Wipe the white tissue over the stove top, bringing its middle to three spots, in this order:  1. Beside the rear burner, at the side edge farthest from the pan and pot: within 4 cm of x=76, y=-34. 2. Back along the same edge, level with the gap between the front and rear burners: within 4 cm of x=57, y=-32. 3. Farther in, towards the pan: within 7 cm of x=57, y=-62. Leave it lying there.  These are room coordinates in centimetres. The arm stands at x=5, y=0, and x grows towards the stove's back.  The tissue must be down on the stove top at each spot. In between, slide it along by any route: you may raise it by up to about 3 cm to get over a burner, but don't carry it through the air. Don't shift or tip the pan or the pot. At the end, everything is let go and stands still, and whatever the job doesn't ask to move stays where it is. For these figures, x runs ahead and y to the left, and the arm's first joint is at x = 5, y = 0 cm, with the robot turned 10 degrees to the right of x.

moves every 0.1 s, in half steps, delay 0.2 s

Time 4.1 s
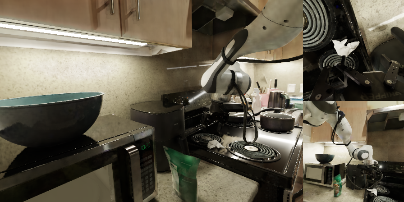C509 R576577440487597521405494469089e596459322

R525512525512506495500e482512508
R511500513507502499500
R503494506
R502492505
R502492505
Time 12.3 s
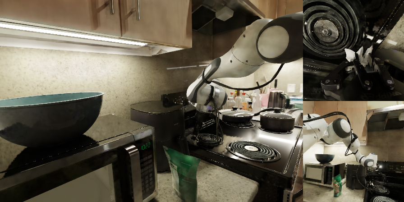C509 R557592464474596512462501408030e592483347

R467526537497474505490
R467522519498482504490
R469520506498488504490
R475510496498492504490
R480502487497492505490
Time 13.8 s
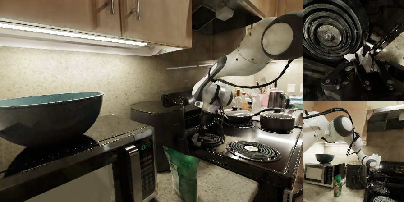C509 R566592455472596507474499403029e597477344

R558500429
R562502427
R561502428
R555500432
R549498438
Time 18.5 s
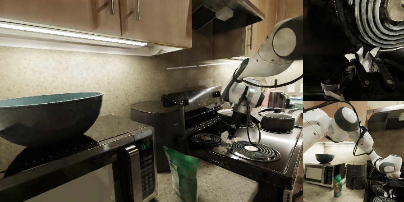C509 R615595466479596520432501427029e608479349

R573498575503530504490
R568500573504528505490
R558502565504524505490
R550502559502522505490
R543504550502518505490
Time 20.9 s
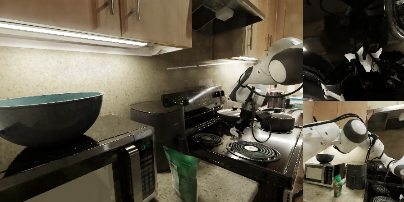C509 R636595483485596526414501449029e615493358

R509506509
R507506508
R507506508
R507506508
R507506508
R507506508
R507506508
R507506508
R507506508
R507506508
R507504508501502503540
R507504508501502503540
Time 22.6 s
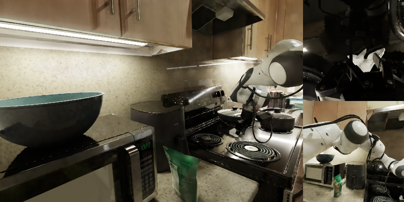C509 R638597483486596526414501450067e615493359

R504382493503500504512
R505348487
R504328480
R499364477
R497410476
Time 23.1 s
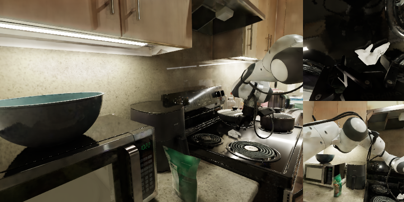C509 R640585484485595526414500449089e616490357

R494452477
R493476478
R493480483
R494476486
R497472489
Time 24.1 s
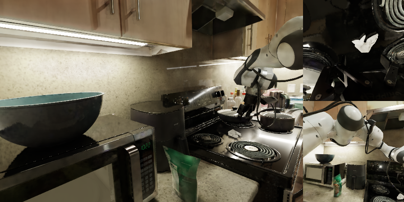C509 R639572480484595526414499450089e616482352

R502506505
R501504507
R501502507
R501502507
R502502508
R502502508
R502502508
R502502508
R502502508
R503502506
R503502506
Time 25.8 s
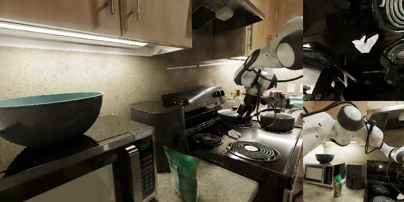C509 R639573481484595526414500450089e615482352

done
